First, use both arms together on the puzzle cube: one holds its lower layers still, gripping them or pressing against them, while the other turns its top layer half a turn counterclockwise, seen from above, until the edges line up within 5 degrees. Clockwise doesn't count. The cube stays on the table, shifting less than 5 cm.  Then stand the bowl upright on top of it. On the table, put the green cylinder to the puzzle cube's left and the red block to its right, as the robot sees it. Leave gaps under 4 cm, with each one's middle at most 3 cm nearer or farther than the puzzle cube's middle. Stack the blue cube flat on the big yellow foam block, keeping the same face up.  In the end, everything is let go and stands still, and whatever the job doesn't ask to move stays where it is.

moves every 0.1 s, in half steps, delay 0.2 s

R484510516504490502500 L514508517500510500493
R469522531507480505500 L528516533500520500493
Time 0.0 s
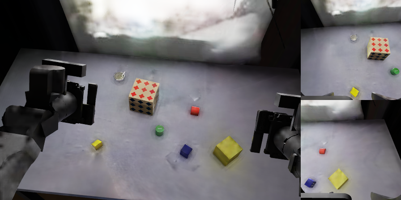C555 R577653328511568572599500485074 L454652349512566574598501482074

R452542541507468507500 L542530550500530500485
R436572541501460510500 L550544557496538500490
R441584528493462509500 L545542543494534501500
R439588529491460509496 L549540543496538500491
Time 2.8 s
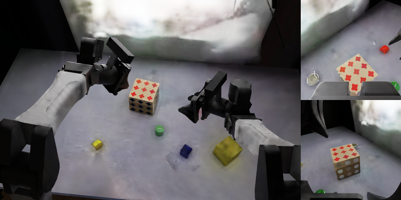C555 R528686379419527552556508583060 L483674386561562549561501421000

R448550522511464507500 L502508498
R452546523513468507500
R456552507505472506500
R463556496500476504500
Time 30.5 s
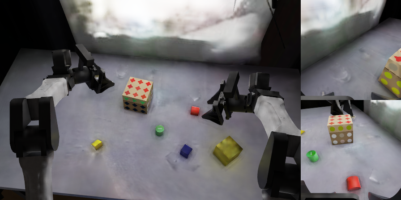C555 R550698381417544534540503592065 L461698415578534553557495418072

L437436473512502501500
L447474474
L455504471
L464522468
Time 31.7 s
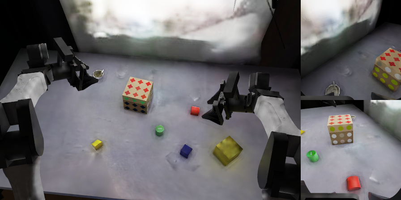C555 R550698381417544534540503592065 L449684408578532553557499418072

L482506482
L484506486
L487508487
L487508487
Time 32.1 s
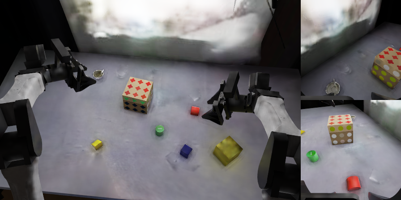C555 R550698381417544534540503592065 L447684407578532553556499417072

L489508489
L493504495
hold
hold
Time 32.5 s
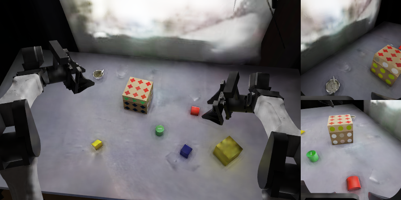C555 R550698381417544534540503592065 L446685405578532553557498418072

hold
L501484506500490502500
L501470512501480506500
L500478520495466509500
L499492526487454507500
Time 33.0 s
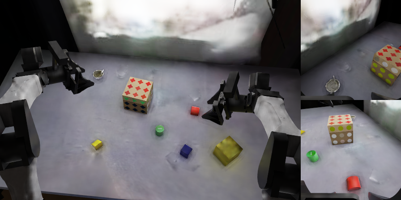C555 R550698381417544534540503592065 L445684405577532555558500418072

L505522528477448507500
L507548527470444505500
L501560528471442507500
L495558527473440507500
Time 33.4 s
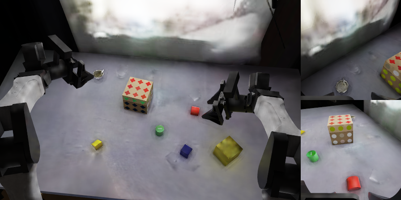C555 R549698381417544534539503592065 L445680408564537567572503430072

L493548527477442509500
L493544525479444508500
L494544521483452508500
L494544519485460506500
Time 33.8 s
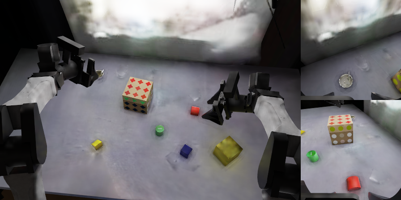C555 R549698381417544534539503592065 L446686411544548576586500450072

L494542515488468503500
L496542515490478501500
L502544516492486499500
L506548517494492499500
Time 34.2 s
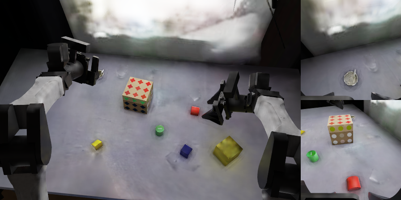C555 R549698381417544534539503592065 L445688413529553580594502465072

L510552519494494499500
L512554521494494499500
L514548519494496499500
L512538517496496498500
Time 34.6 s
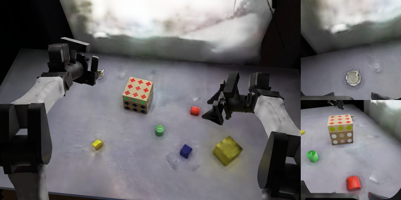C555 R549698381417544534539503592065 L444689413526554580595502468072

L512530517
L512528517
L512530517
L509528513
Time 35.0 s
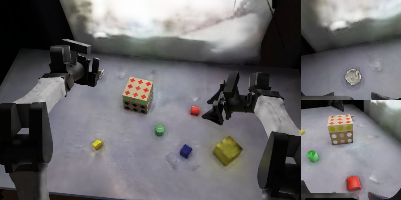C555 R549698381417544534539503592065 L444691414526554580595502468072

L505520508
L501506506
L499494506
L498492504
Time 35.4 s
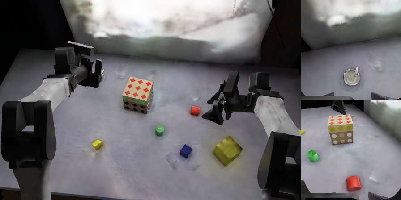C555 R549698381417544534539503592065 L446696415525556579595500469072

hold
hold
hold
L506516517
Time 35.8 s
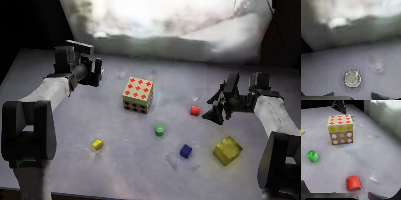C555 R549698381417544534539503592065 L445695416525555580595501470072

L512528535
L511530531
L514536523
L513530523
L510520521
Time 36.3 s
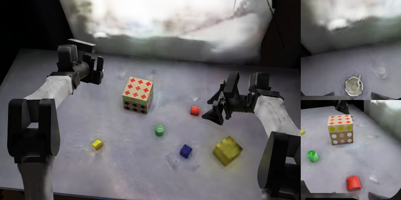C555 R549698381417544534539503592065 L446698421525554580595501469072

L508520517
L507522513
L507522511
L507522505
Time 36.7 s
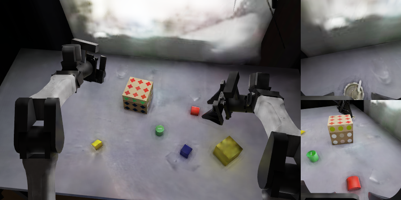C555 R549698381417544534539503592065 L448700425525554580595501469072

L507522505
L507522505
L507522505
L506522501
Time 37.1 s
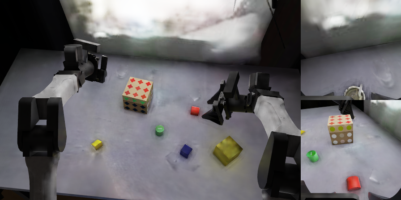C555 R549698381417544534539503592065 L448702427525554580595501469072

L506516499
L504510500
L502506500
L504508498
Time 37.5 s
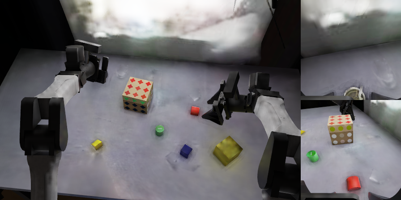C555 R549698381417544534539503592065 L449704427525554580595501469072

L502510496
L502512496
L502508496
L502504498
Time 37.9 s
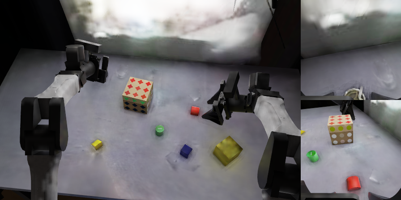C555 R549698381417544534539503592065 L449704428525554580595501469072

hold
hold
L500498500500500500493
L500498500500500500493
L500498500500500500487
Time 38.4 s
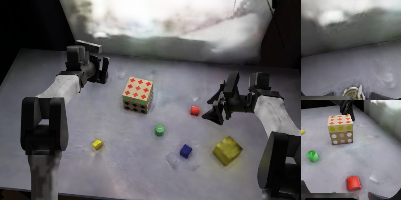C555 R549698381417544534539503592065 L449705427525555580595501469069

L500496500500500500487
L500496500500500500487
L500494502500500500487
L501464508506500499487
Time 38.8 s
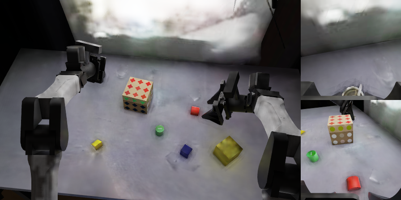C555 R549698381417544534539503592065 L449706427525556579595501469047

L500434514512500499487
L500408516516500500487
L500416514514500500487
L503392512516500500493
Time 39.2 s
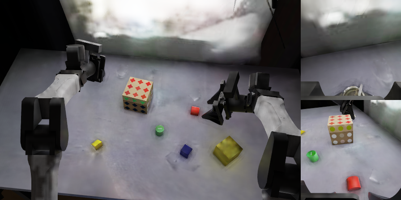C555 R549698381417544534539503592065 L449704428525555580595501469040

L505368510518502500493
L509342509522502500493
L507352511524502499490
L519354494520502500490
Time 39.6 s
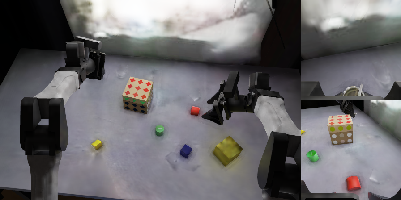C555 R549698381417544534539503592065 L450700428525556579595501469040

L531370473512502499490
L537386466508502499490
L549404452506502499490
L552428440502502500490
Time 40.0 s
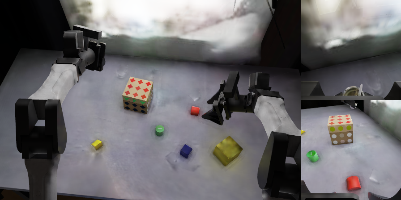C555 R549698381417544534539503592065 L452687428526552581595502469040

L555450430496500498490
L559460429
L559462431498500498490
L557460435
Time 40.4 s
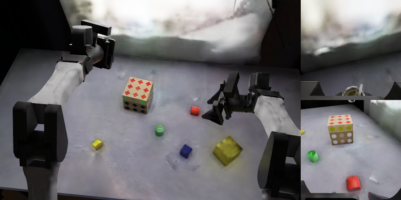C555 R549698381417544534539503592065 L462677421528551581594502466040

L556460438
L556460438
L552462440504498500490
R487512509500502500500 L552470440
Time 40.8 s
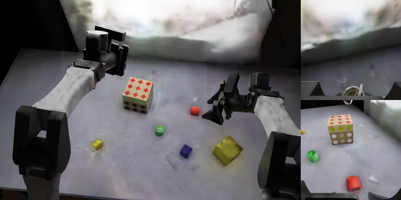C555 R549698381417544534539503592065 L475675411530554579593501464040

R476522517500506500500 L552476440502498498490
R475528513496506500500 L537480450
R468546497484506502500 L530492457500496500490
R471556491482506502500 L518500464
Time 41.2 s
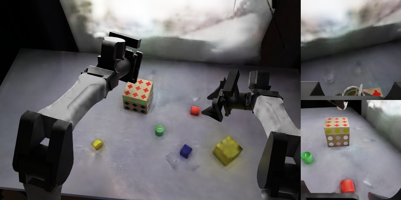C555 R549696385417542538540496591065 L486674403531554578593501463040

R477560492484506500500 L512504466500496500490
R481558488482506500500 L503506474
R483554488484506500500 L496502482
R485550490486506500500 L491502487
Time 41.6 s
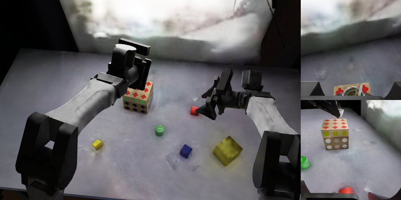C555 R544698387417541539541497591065 L492678398530556577593501463040

R487548487486504500500 L491506487
R488548485486504500500 L491502487
R491548487486504500500 L491504487
R489548487488504499500 L493508487
